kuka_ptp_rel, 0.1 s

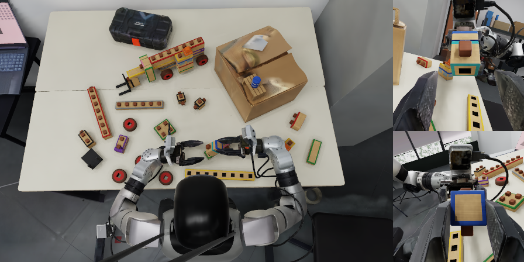R joints -25 -46 6 -5 51 26 72, 253 -67 168, 2 100 0, 96 -2 -26, 31. L joints -25 34 -26 1 -53 3 -60, 246 -4 140, 6 -97 24, -97 1 26, 55. Camera 14 3 1034, 32 0 -95, -2 -100 -1

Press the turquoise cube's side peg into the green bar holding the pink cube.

R: PTP_REL {A1 -0.11, A2 0.05, A3 0.08, A4 0.15, A5 -0.06, A6 -0.02, A7 0.01}
R: GRIP(0.0)
L: GRIP(55.6)
